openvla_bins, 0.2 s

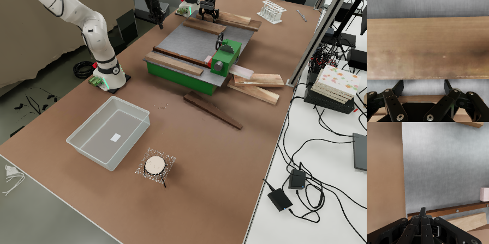R -136 -587 1231, 28 69 67, 83 17 -53, 0. L 186 -750 1499, 1 59 81, -87 -40 30, 87. Camera 868, -1 -60 -80

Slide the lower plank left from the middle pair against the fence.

122 128 136 128 128 128 1 118 142 117 128 126 126 255
